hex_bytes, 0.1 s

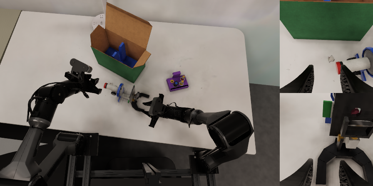R 23 822 222, -80 51 30, 33 -3 94, 33. L -202 685 316, 32 75 58, 88 0 -48, 32. Camera 878, 0 94 34, 100 0 0

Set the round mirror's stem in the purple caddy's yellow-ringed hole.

8278A37E17587C07C86548028008117FD80C7FFAE3
